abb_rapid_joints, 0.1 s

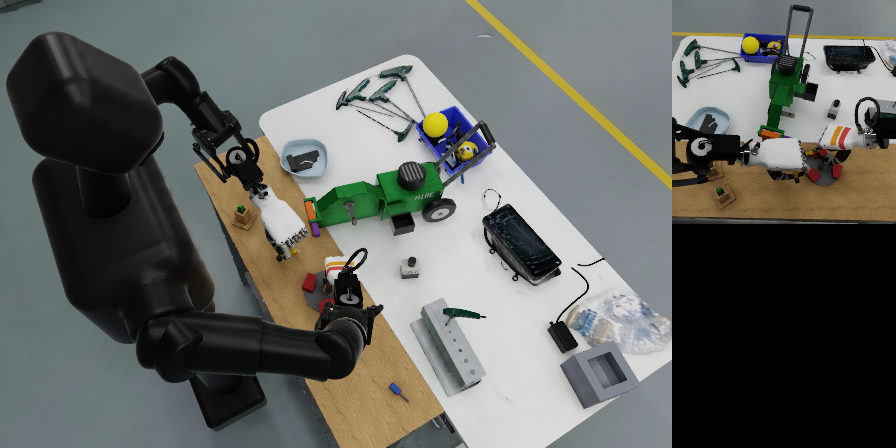R joints 68 -24 -29 75 -90 -18 11, 330 -91 55, -42 29 -86, 58 81 -1, 23, tips -40 128 184, -44 174 203, -47 126 145, -65 132 133, -87 137 128. L joints -58 25 19 -83 120 29 -9, 262 2 106, -29 -41 -86, 19 -91 37, 10, tips 36 114 196, 39 160 207, 41 119 149, 61 124 139, 84 127 136. Camera 92 -569 1270, 24 44 -86, 87 -49 0
T_ROB_R: MoveAbsJ [67.8,-24.3,-28.7,75.1,-90.2,-18.4,11.1], vmax, fine, tool0;
T_ROB_R: g_MoveTo 23.5;
T_ROB_R: Set_thumb [-40.4,128.1,184.3];
T_ROB_R: Set_index [-43.8,174.2,202.6];
T_ROB_R: Set_middle [-46.5,125.7,144.9];
T_ROB_R: Set_ring [-65.0,131.6,132.8];
T_ROB_R: Set_little [-87.4,136.8,128.4];
T_ROB_L: MoveAbsJ [-58.2,24.8,18.5,-83.0,119.9,29.5,-9.0], vmax, fine, tool0;
T_ROB_L: g_MoveTo 9.5;
T_ROB_L: Set_thumb [36.3,113.9,195.8];
T_ROB_L: Set_index [38.8,160.2,207.0];
T_ROB_L: Set_middle [41.2,119.0,149.1];
T_ROB_L: Set_ring [61.3,123.9,139.2];
T_ROB_L: Set_little [84.2,126.7,136.2];

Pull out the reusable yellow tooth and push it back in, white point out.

T_ROB_R: MoveAbsJ [67.8,-21.3,-27.6,66.3,-93.3,-18.6,23.3], vmax, fine, tool0;
T_ROB_R: g_MoveTo 0.0;
T_ROB_R: Set_index [-43.9,173.7,202.6];
T_ROB_L: MoveAbsJ [-55.9,25.4,15.0,-83.0,121.7,27.5,-10.4], vmax, fine, tool0;
T_ROB_L: g_MoveTo 0.0;
T_ROB_L: Set_thumb [36.3,113.8,195.8];
T_ROB_L: Set_index [38.8,160.4,207.0];
